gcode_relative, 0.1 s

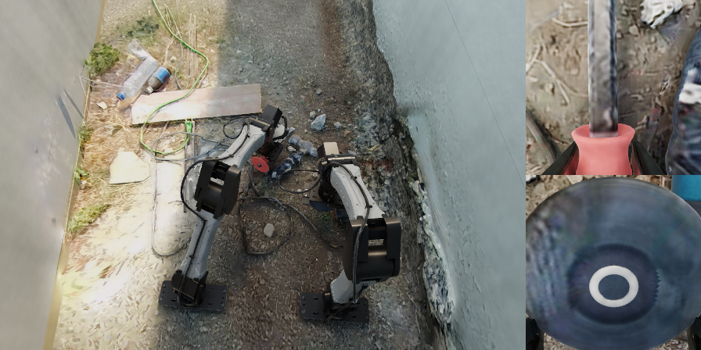R 293 -166 103, 0 -2 -100, -7 -100 2, 90. L 502 16 49, 25 -16 -96, -50 -87 1, 31. Camera -105 0 1001, 48 3 -88, 8 -100 1

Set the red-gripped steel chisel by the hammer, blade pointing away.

T1 G91 G1 X5.0 Y2.1 Z-15.8 A0.1 B-0.1 C-0.8 S67.6
T2 G91 G1 X-0.5 Y2.1 Z-11.3 A0.1 B0.1 C1.1 S0.0
